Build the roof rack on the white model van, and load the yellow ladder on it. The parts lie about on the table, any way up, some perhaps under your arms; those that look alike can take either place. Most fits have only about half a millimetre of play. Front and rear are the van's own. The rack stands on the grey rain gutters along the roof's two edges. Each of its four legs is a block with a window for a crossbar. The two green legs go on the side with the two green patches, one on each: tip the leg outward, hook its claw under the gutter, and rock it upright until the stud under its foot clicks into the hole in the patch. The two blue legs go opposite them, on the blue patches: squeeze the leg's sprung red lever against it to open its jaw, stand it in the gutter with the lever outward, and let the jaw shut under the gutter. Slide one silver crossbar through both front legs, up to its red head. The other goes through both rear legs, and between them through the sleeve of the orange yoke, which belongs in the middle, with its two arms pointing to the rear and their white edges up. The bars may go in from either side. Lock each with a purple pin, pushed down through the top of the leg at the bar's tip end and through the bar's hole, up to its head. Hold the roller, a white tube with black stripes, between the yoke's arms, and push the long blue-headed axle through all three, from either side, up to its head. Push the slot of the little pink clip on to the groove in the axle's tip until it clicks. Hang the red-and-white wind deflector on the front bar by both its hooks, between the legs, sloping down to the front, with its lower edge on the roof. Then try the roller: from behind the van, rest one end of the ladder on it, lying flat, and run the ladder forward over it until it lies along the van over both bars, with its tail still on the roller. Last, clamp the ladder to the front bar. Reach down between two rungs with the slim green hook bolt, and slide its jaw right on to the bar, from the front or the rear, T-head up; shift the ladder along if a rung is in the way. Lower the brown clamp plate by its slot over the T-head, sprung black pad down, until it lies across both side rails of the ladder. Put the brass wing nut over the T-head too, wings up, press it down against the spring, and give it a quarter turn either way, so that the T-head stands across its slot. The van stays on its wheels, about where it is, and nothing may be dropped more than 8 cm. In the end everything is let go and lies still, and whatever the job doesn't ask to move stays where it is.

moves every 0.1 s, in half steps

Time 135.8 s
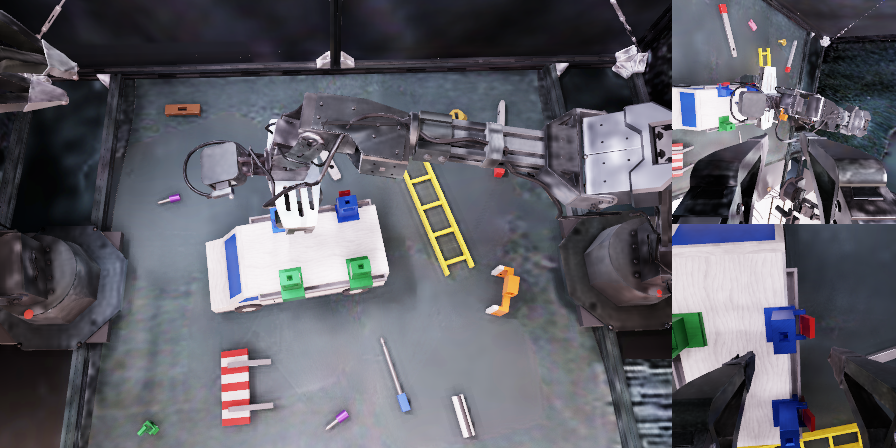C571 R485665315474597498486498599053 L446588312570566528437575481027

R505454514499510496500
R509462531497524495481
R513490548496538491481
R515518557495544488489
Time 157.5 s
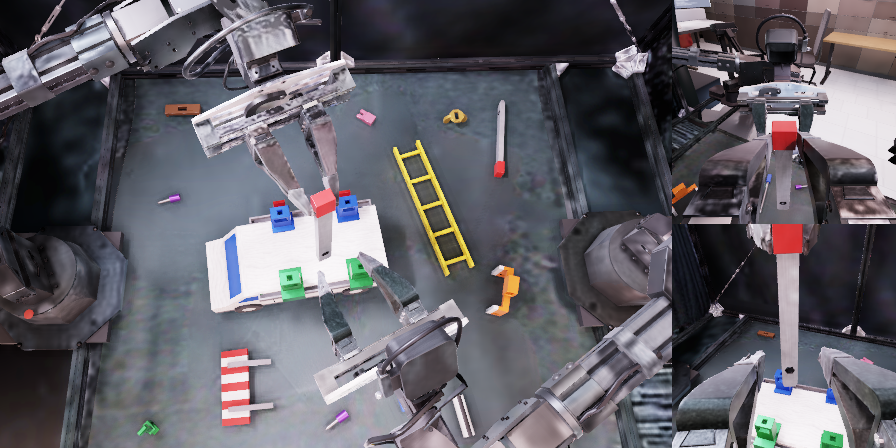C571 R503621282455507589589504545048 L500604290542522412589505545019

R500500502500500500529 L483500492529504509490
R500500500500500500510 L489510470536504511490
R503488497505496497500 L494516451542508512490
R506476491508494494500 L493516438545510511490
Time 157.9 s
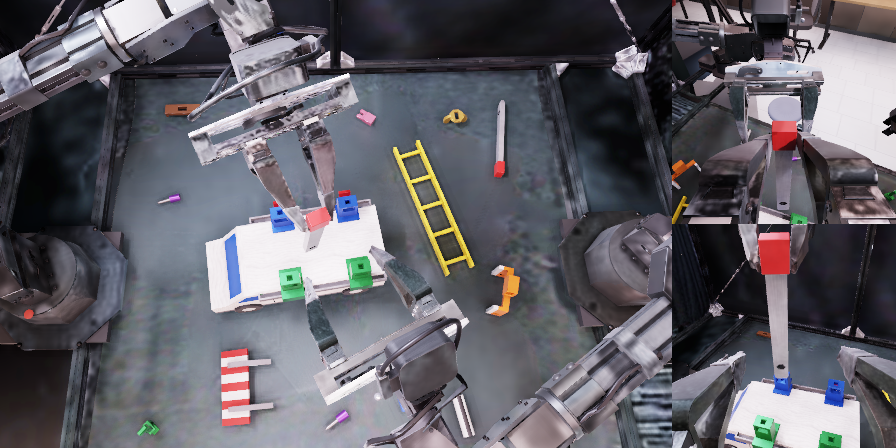C571 R504620282454506589589502546067 L499607286536543417591505542019

R515504481516486485500 L492518440545508509490
R522536477521480481500 L493522445546506507490
R525560473526476478500 L492526449546506507490
R527568474526476478500 L492530449546508507490
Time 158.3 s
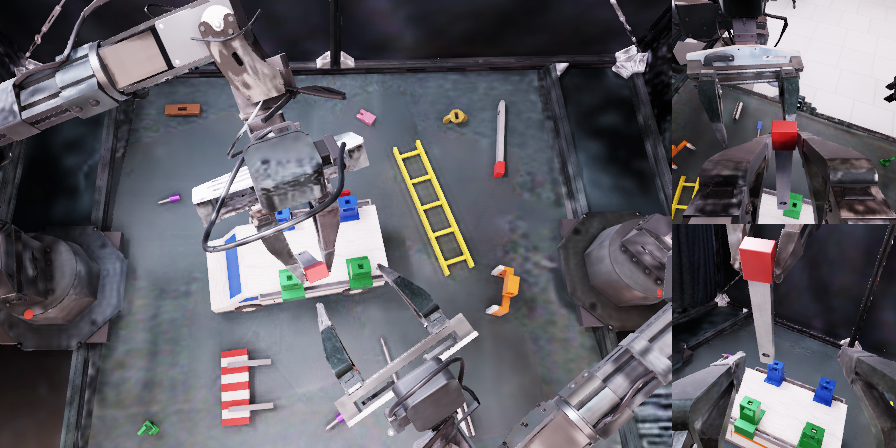C571 R506627277445501583582484555067 L498614275527565429593502537019

R520544486518484486500 L494516468530504503490
R519544488517484488500 L496522468530504503490
R522554485520482484500 L499534469535502507490
R517542488515486487500 L499526471528504505490
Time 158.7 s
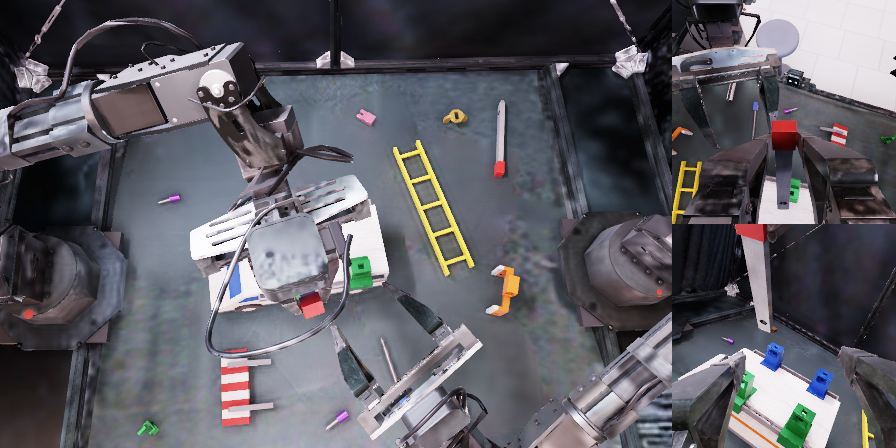C571 R509637273436498577574469560067 L497619268522579442594499534019

R519546482516484485500 L500536465529504507490
R521558482521482482500 L502550466535504509490
R518546486516486485500 L502540474527504507490
R518552484518486486500 L502542467528506505490
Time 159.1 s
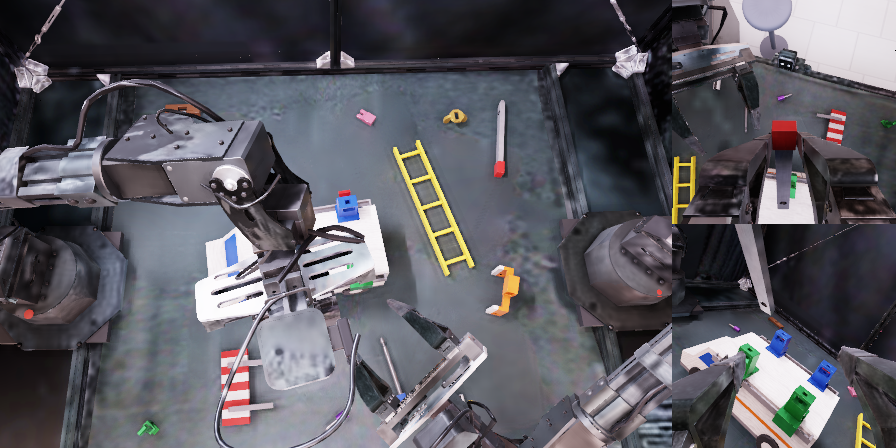C571 R512644270429496570565458563067 L496626262515588455596498529019

R521564482521484482500 L503552470533502506490
R517556488518486484500 L504542474528502505490
R518558484519484482500 L500548467527506507490
R520566484521484481500 L503554470532504506490
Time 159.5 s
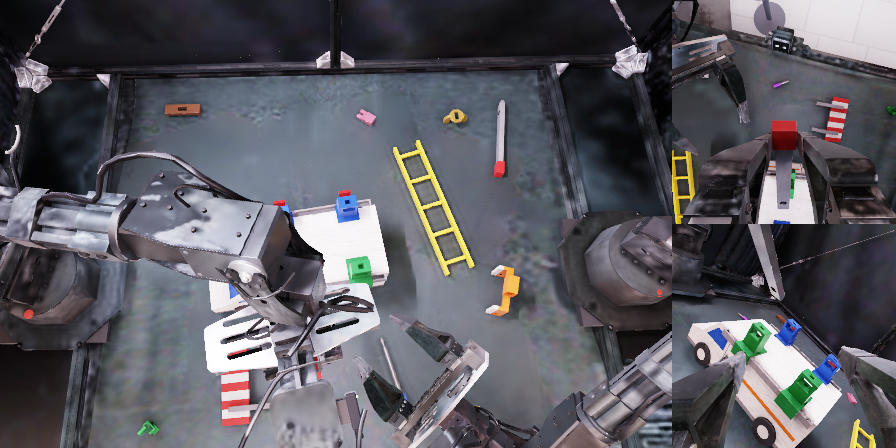C571 R514653266422496563555446564067 L496635256510595470596499527019

R520558486519486482500 L503548478530502505490
R520558486519486482500 L499550469530504505490
R520562486521484482500 L501558469532504506490
R519560488521484482500 L502556474530504505490
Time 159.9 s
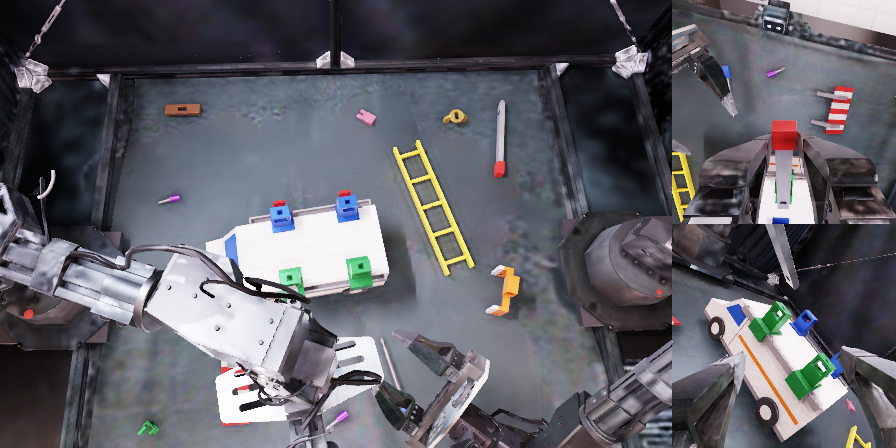C571 R516661263417497556544435562067 L496644251505599485597499524019

R514540495513492489500 L503554470530506505490
R510522502508498494500 L503556470530504505490
R506512508 L503558472530504505490
R506510510 L501560471530506505490
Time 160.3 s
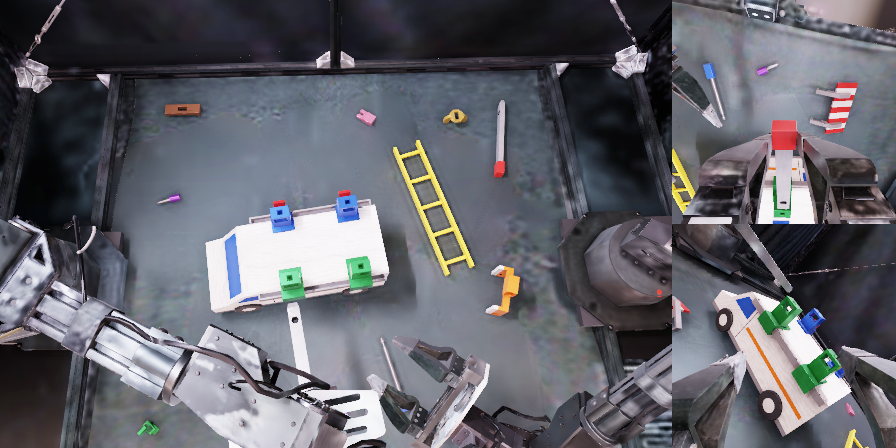C571 R517664261415498553539431560067 L495657244498600504598501520019

R506510510 L504558476528504503490
R506510510 L503552480526504502490
R504506507 L504538484522504501490
R503504505 L503526503516502500490
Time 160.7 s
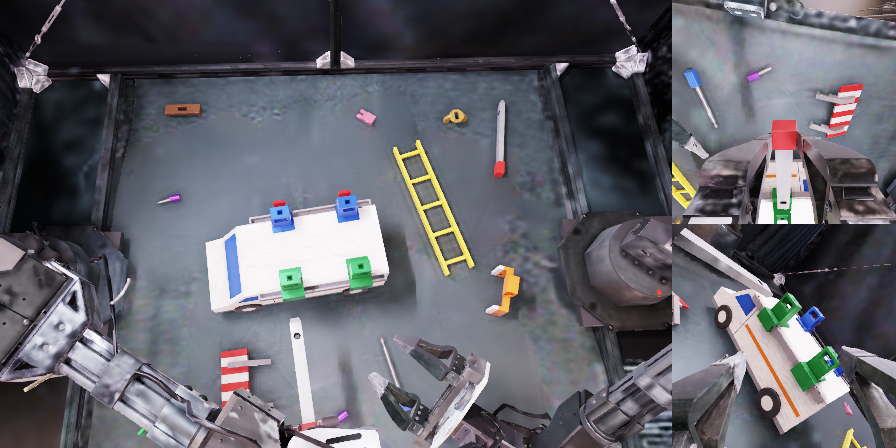C571 R518665262415498553538429559067 L495667240494598517599503517019

R501502504 L502518517513500499490
L500514525511500499490
L497516528511500499490
L498514526509500498490
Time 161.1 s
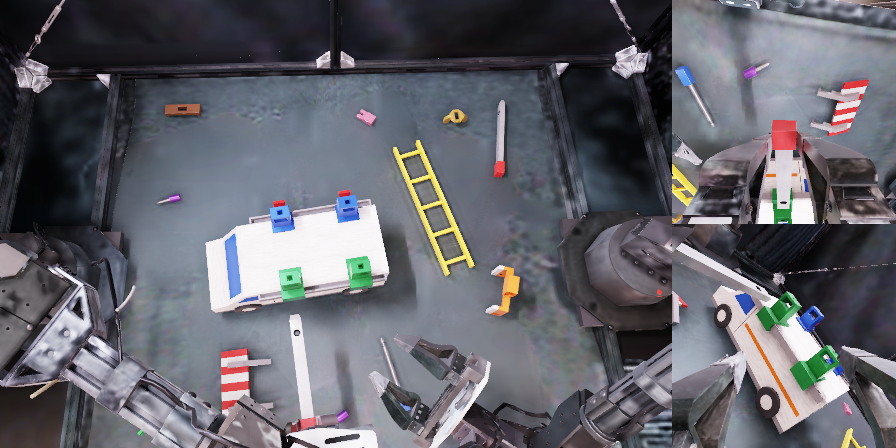C571 R518666262415498553538429559067 L494671241494597521599503516019

L501506523507500498490
L501502523507500498490
L501500523507500498490
L501498523507500498490
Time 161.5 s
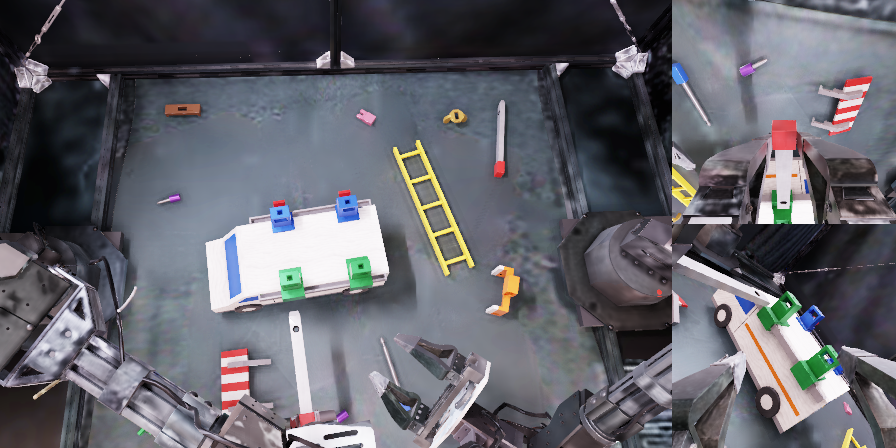C571 R518666262415498553538429559067 L494673243493597524599503516019

L501498521507500498490
L502496519505500497490
L503494519
L502490515
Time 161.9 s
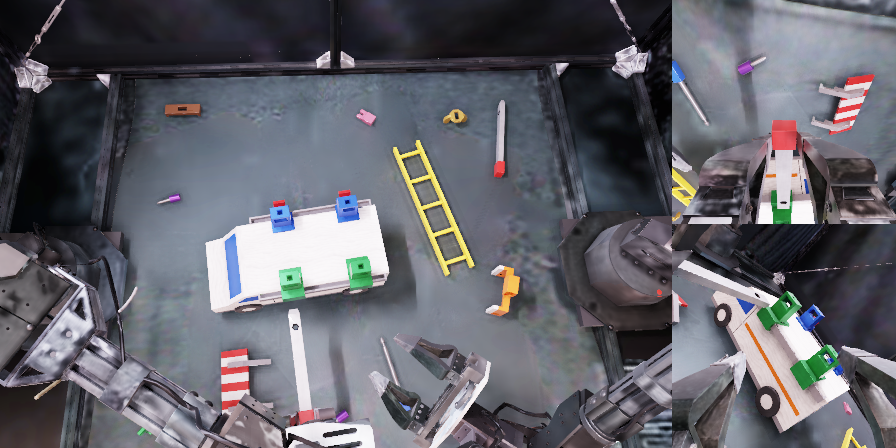C571 R518666262415498553538429559067 L493674244493597525599503516019

L504490516
L504490516
L502492515
L501490511
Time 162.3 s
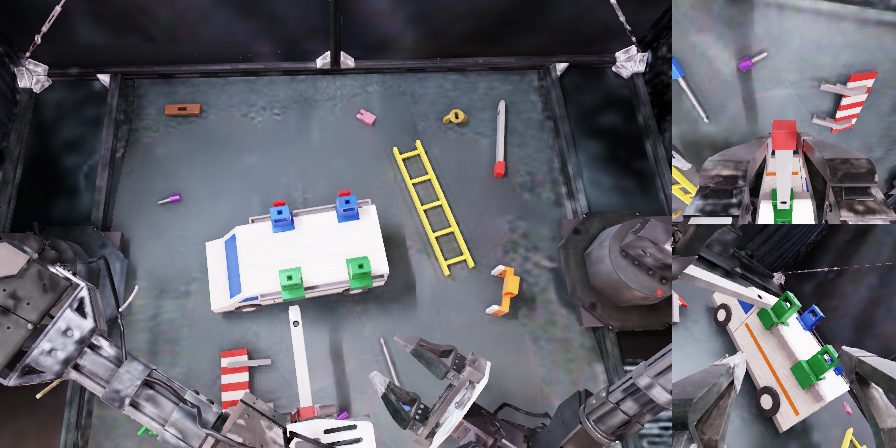C571 R518666262415498553538429559067 L494674245493596526599503516019

L502488507
L501488504
L500490502
L500496500
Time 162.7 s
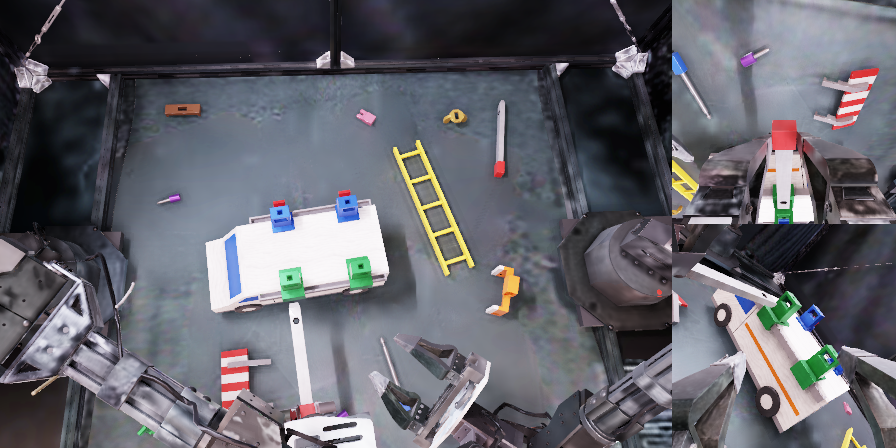C571 R518666262415498553538429559067 L494673246494596526599502516019

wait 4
R500484498 L500492502
R500474500 L499486504502502499490
R500480498 L500488502
R500492500 L500492500
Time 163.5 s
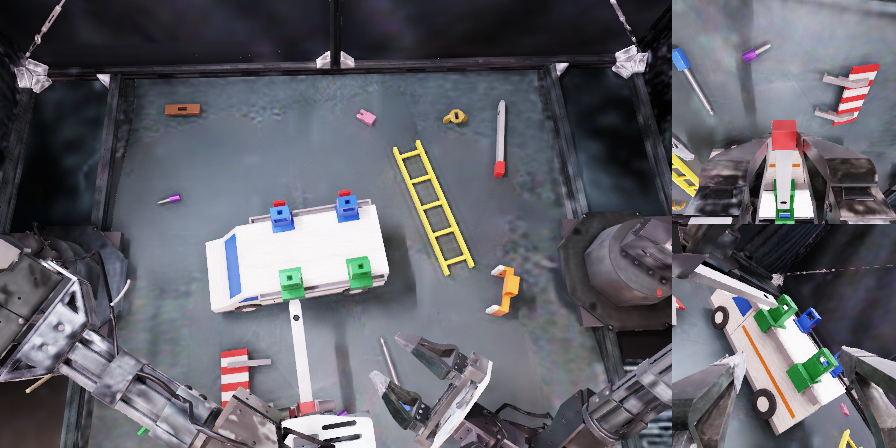C571 R518664262415498553538429559067 L494672246495596527599501516019

R500502500
R500504500
R500510500
R500510500
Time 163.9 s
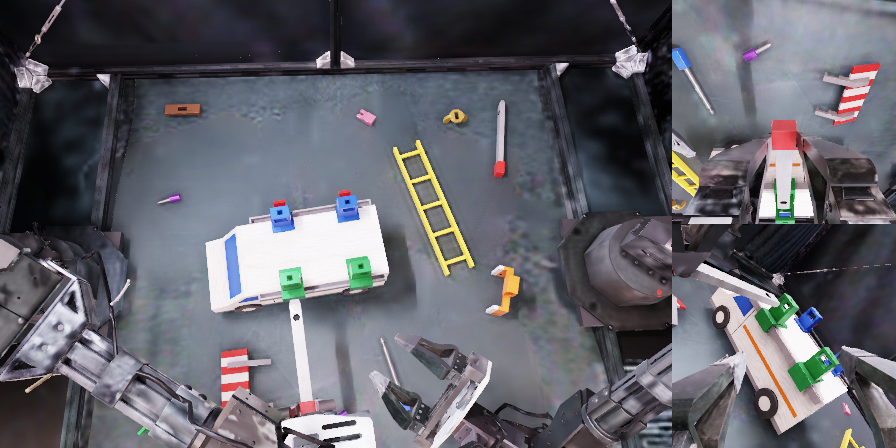C571 R518665262415498553538429559067 L494671246495596527599501516019

R500510500
hold
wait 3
L500498502
L500498508499502498490
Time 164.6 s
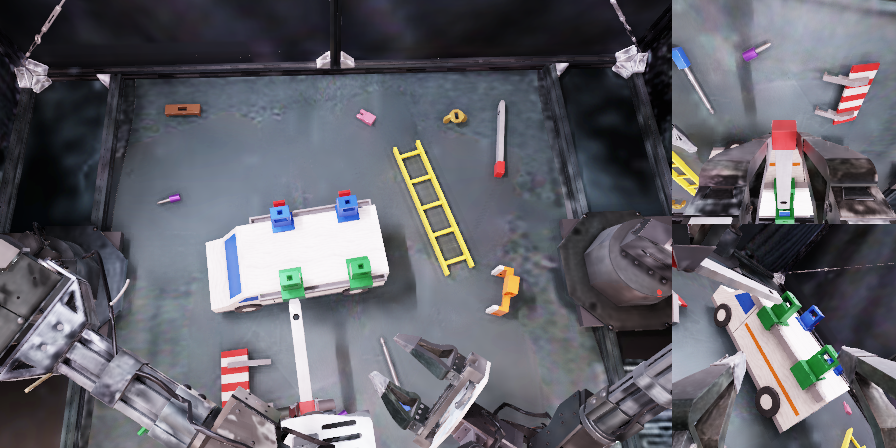C571 R518666262415498553538429559067 L494671247495596527599500515019

L500500510
L499502514
L498504516
L498504518
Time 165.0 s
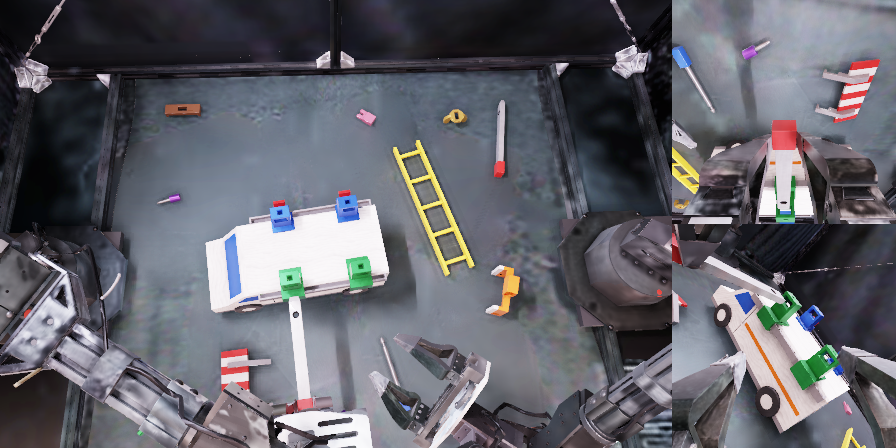C571 R518666262415498553538429559067 L493670247497596527599500514019

L500506518
L499506520
L499506522
L499506522
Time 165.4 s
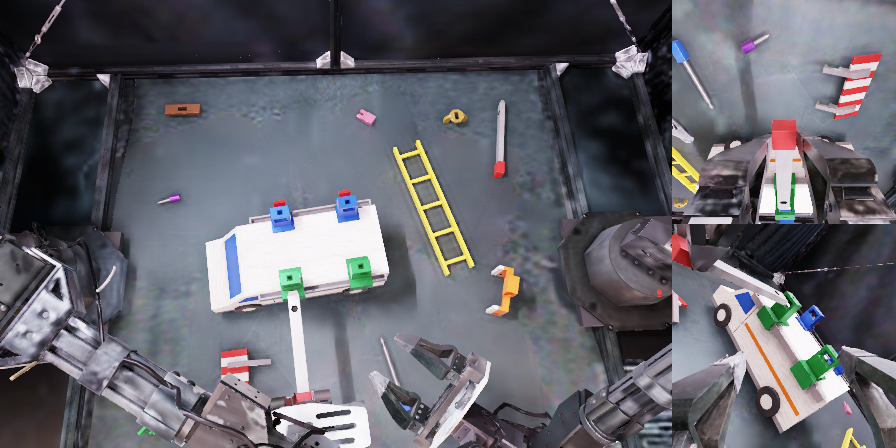C571 R518666262415498553538429559067 L493670249497596526599500514019

L499506520
L501506521
L499508520
L499506520
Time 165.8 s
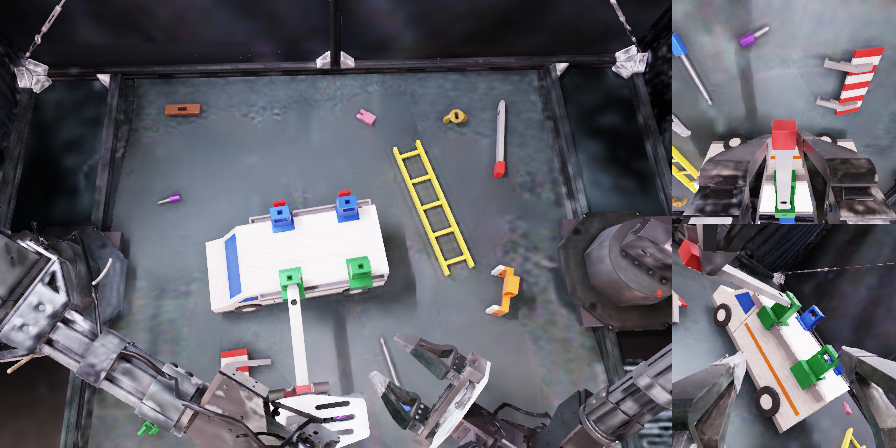C571 R518666262415498553538429559067 L492670252497596526599499514019

L499506520
L499506520
L499506520
L499506522
